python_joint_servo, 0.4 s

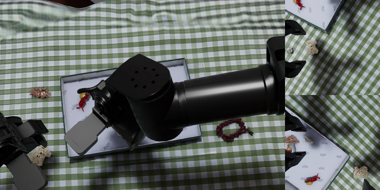R joints -69 -12 103 -99 -3 45 62, 338 72 96, -8 9 -99, 74 68 0, 46. L joints -86 75 -125 -124 -21 -2 -60, 290 281 99, -5 -4 -100, -56 83 0, 62. Camera 158 27 904, 30 -2 -95, -6 -100 0
right.servo_j([-1.208, -0.201, 1.802, -1.730, -0.060, 0.783, 1.079])
right.gripper.move(0.046)
left.servo_j([-1.506, 1.305, -2.183, -2.156, -0.369, -0.033, -1.056])
left.gripper.move(0.062)

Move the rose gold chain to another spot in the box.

right.servo_j([-1.270, -0.219, 1.864, -1.617, 0.076, 0.392, 1.166])
right.gripper.move(0.051)
left.gripper.move(0.063)
